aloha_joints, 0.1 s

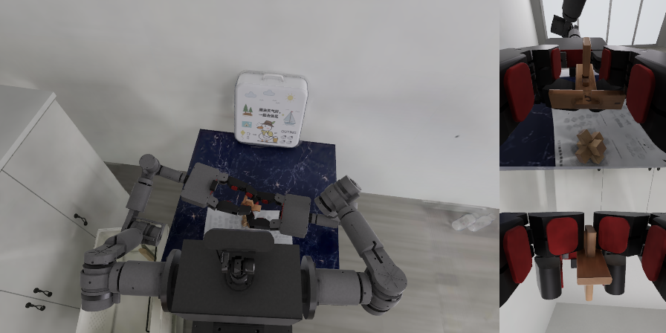R joints -16 106 45 76 -48 -119 -159, 380 9 150, 17 98 -7, -98 17 1, 1. L joints -121 -89 102 -74 -90 95 76, 372 -19 212, -26 -96 -15, -96 27 -6, 65. Camera -156 -29 1333, 54 2 -84, 4 -100 1
[-2.118, -1.560, 1.786, -1.294, -1.567, 1.649, 1.329, 0.61, -0.280, 1.853, 0.794, 1.326, -0.834, -2.072, -2.778, 0.01]

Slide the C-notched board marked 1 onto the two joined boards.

[-2.118, -1.560, 1.786, -1.294, -1.567, 1.649, 1.329, 0.75, -0.280, 1.853, 0.794, 1.326, -0.834, -2.072, -2.778, 0.00]
